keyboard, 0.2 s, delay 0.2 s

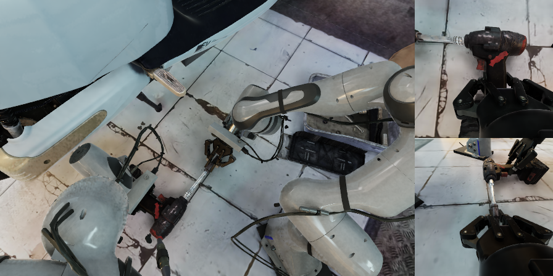R 11 924 286, -48 63 -61, -79 0 62, 23. L -212 926 149, 35 91 -23, -54 -1 -84, 57. Camera 963, 0 92 40, 100 0 0

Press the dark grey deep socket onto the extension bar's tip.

R> d5 w5 x23 L> a1 s2 x41
